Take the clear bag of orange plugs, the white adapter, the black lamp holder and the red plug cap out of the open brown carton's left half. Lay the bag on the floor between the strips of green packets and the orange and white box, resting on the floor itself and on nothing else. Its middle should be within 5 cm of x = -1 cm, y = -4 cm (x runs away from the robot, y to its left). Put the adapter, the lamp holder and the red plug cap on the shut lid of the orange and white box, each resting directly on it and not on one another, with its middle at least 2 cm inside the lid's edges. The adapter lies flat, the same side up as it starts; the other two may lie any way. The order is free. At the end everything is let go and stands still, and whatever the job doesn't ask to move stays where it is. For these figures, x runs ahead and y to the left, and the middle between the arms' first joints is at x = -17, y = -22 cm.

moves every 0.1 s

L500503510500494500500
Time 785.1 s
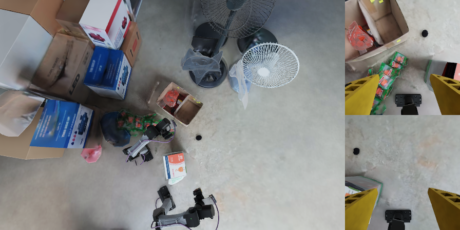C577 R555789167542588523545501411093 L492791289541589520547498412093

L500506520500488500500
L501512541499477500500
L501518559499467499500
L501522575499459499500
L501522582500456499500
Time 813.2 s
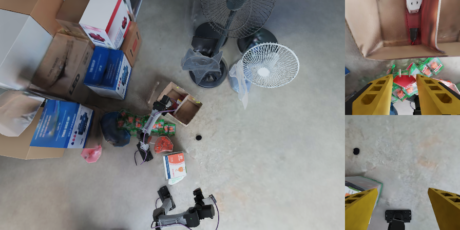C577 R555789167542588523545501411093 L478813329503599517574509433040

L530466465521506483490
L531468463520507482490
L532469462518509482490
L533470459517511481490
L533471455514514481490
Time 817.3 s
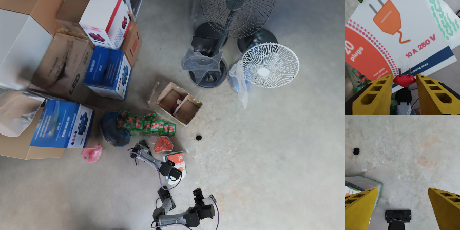C577 R555789167542588523545501411093 L492810215506600497451500413040

hold
hold
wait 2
L499500501500500500520
L499500501500500500520
L499500500500500500518
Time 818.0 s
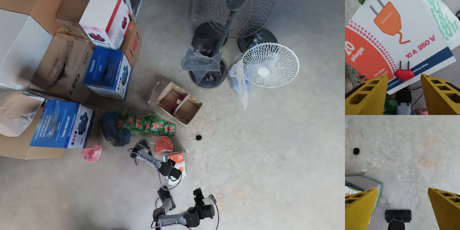C577 R555789167542588523545501411093 L493810215506600497451500413058

hold
hold
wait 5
L498491502498501495500
L496482503495501490500
L495472508491501483500
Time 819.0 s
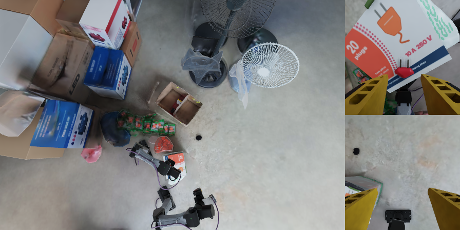C577 R555789167542588523545501411093 L492807216512599493451500413059

L494468513488500478500
L496479529490493484500
L500490542493487493500
L506504558495479499500
L505513567495474503500
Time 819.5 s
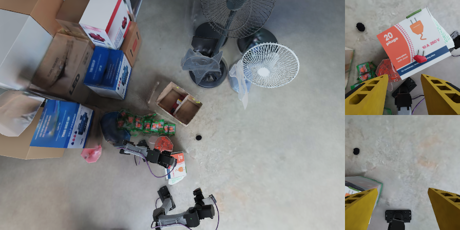C577 R555789167542588523545501411093 L490798233532594488473497404059

L502516574494471503500
L501513574493471500500
L502512572493472498500
L504512572493473497500
L507512573494476496496
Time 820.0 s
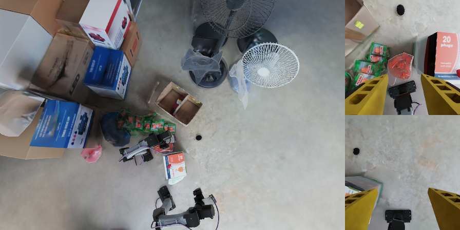C577 R555789167542588523545501411093 L488802266536593498526488404058

L510514575493478496500
L511514577494481495500
L512510579495483493500
L513505582498486491500
L513504583499488490500
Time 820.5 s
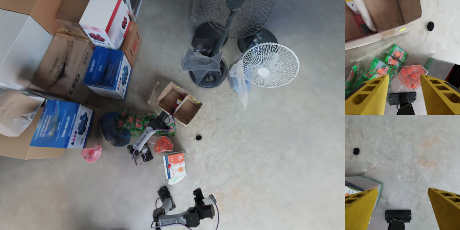C577 R555789167542588523545501411093 L489808298538593502556479420055

L512505584499491490500
L511506584499492490500
L511507584499494490495
L510509583498496491495
L509519575497498491500
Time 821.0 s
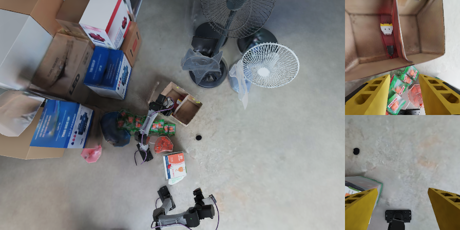C577 R555789167542588523545501411093 L491810334546589508566472431051

L506530566495500492500
L504548543488501499500
L504558530483502504500
L503565511480503507500
L499569498478504508500
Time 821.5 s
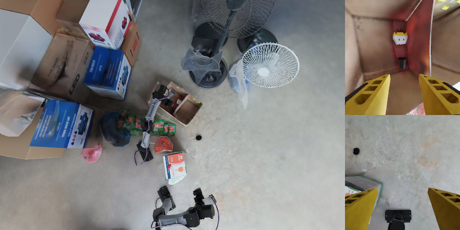C577 R555789167542588523545501411093 L493828353545589498569464437051

L496558489480504507500
L497546490484504506500
L497528491490504504500
L497517492493503503500
L497511492495503502500
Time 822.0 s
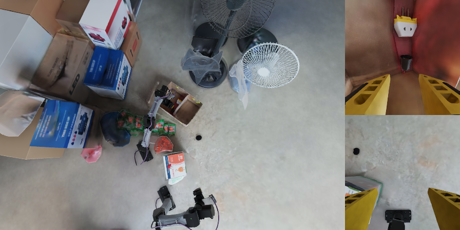C577 R555789167542588523545501411093 L493839352541590487570460441051

L497511493495503502500
L497511493495503502500
L497511493495503502500
L497511494495503502500
L498510495496502502500
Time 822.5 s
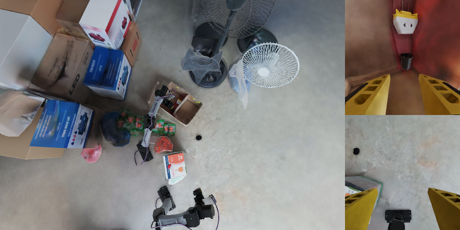C577 R555789167542588523545501411093 L492841351540590483569459441051

L499506497
L499501498
hold
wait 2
L506507497500501500500
L513515493499501500500
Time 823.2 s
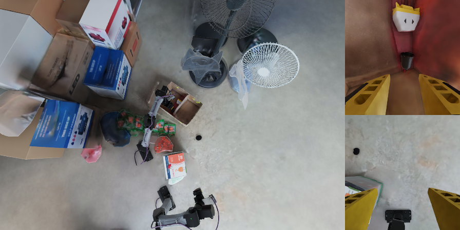C577 R555789167542588523545501411093 L492843349539590481569458441051

L516525491497501501500
L520530492498501500500
L518527497499500500500
L513528499
L510525500498497501500
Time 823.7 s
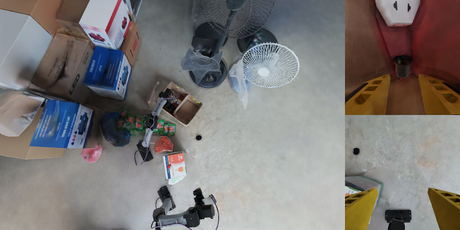C577 R555789167542588523545501411093 L497851345536590476567457440051

L508524499498497501500
L507518500498497501500
L506514500499497501500
L504510501499497500500
L503509502500497500500
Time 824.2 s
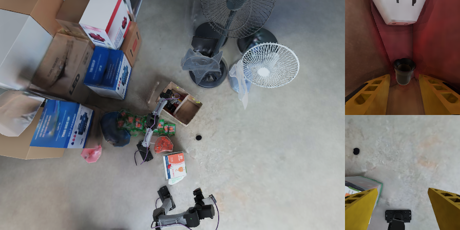C577 R555789167542588523545501411093 L499854345536590475568456441051

L502509501499497500500
L502509501499497500500
L502506501
L502504501
L502503500
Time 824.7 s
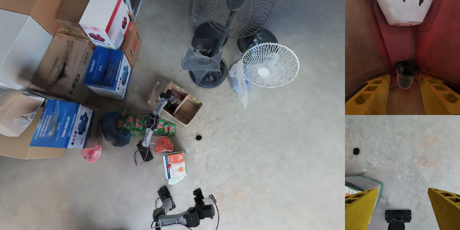C577 R555789167542588523545501411093 L499856345536590475569457443051

L501502500
hold
hold
hold
hold
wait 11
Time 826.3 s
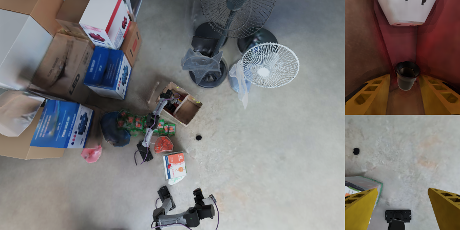C577 R555789167542588523545501411093 L499857345536590475570456443051

L500499499500500500460
L500499499500500500460
L498500501501500501466
L498500501501500502466
L498500501501500502466
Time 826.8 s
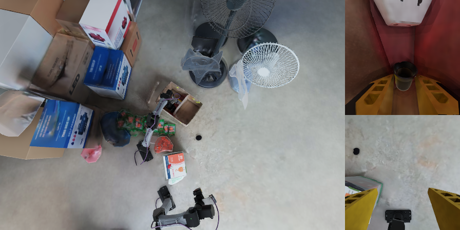C577 R555789167542588523545501411093 L500857345538589474569455443035

L498500501
L498500501
L498500501
L498500501
hold
L495490504502500500490
L491480508504500499490
L485460512507500497490
L481441514510500495490
L482417512515500491490
L486398509519500488490
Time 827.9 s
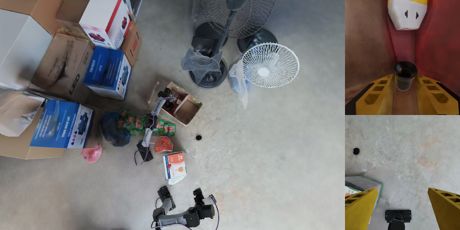C577 R555789167542588523545501411093 L495847348538591481570459441035

L493388502523501485490
L500388496525502484490
L503407478518501486490
L506427464511500487490
L510451443503500490490
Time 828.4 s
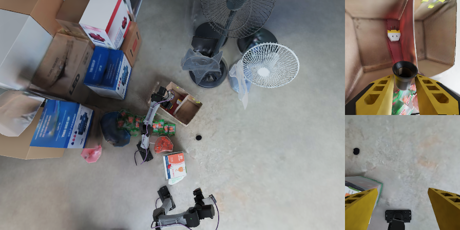C577 R555789167542588523545501411093 L492815343546589502567467433035

L515465430499500491490
L520469423498501491490
L520468423499501490490
L518468426499502490490
L517471425498502491490
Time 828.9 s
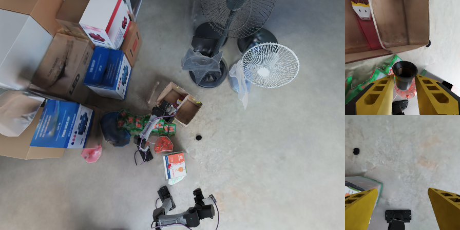C577 R555789167542588523545501411093 L497808310546589493563462433035

L517473424497505492490
L516476422496506493490
L513477421495508494490
L510479419493510496490
L508480418493511498490
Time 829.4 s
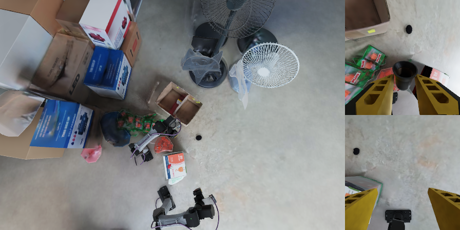C577 R555789167542588523545501411093 L503802277546587482551458425035

L507481417492512499490
L505483417492513501490
L504483419493513501490
L504481421494512502490
L506477422495511501490
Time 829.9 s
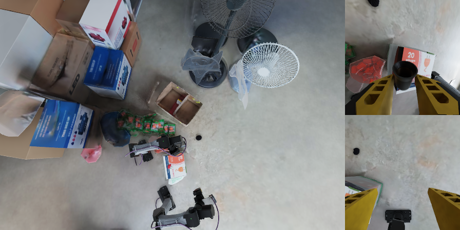C577 R555789167542588523545501411093 L506799242532588465532455417035

L509474424495510500490
L512479425495508502490
L512488434495504503490
L511494442495501503490
L508506463498498504490
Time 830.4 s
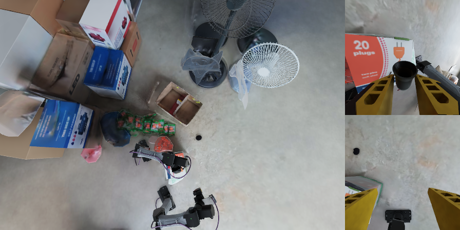C577 R555789167542588523545501411093 L507797212518589458522455413035

L510514478500496504490
L512517491500495501490
L511519496499496500490
L510517498498497498490
L510511497497498496490
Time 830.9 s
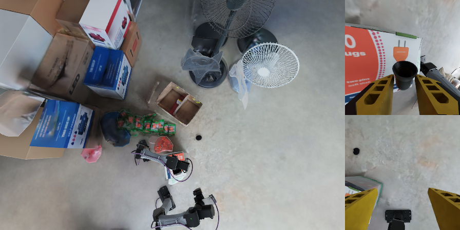C577 R555789167542588523545501411093 L508806209511592463529461413035

L511507496497499494490
L510505496496499493490
L509499496496499493490
L508494496496499493490
L508494496496499494490
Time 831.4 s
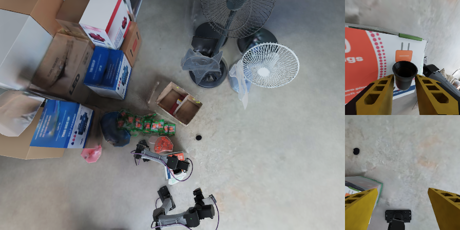C577 R555789167542588523545501411093 L508810209511592463529461413035

L508494496496499494490
L508495496496499494490
L508494496496499494490
L508495496497500494490
L508495497497500495490
L506495498498500496490
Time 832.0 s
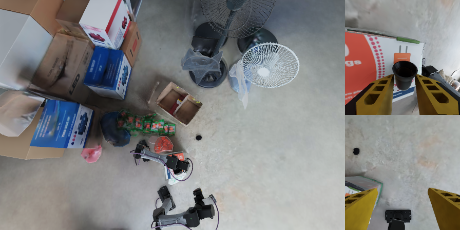C577 R555789167542588523545501411093 L510810209515591461528459413035

L503495499
L499496499
L498497500
L497497500
L497497500
L497497500
L497497500
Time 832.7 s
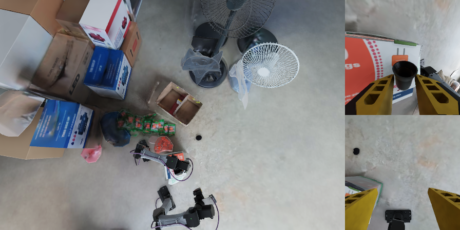C577 R555789167542588523545501411093 L511809209517590461527457414035

L498498500
L498499500
L498499500
L498499499
L498499499
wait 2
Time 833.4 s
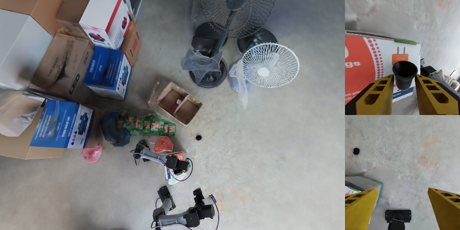C577 R555789167542588523545501411093 L510809209517590461527458414035

hold
hold
hold
hold
hold
hold
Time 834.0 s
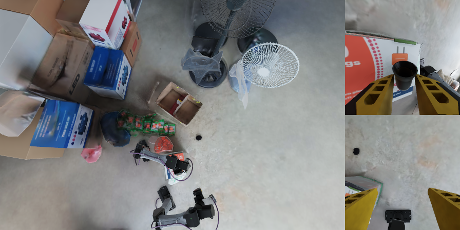C577 R555789167542588523545501411093 L510809209517590461527457414035

hold
hold
L500501500500500500520
L500501500500500500520
L500501500500500500518
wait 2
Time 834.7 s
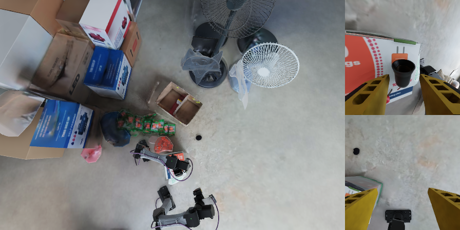C577 R555789167542588523545501411093 L510809209517590460527457414053

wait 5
L499488501499500499500
L497475502499501497500
L494458507497501494500
L490449511496501493500
L488462529498492497500
L488477545499484500500
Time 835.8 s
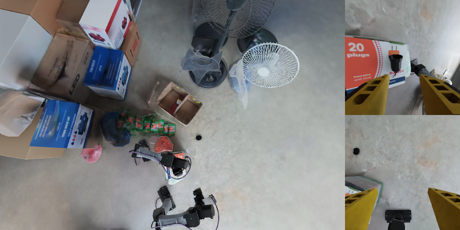C577 R555789167542588523545501411093 L510793213527586457527451417053

L488498563500474504500
L491510573500466506500
L491519577499461508505
L494520577499460507505
L497519577499459506505
